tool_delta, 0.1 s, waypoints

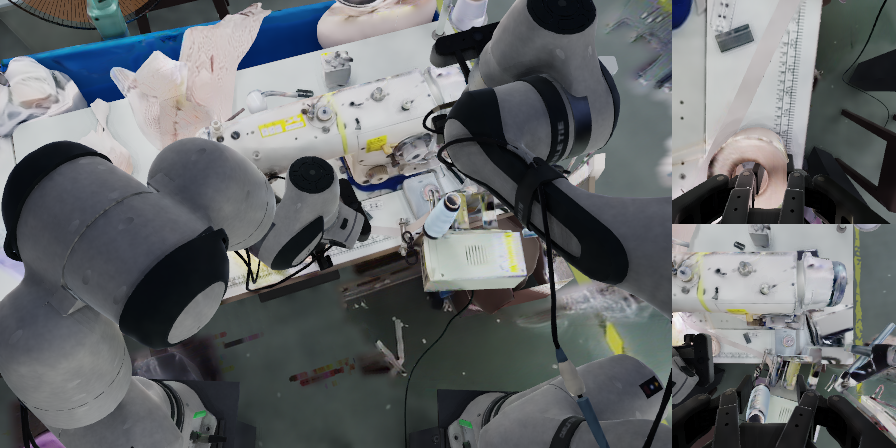R 215 789 470, -5 99 16, 95 0 31, 54. L -25 1114 386, 0 100 0, 39 0 -92, 28. Camera 1139, 2 93 37, 100 -2 0

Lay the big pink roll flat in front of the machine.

R500500500499501499501 L501499500500501500472
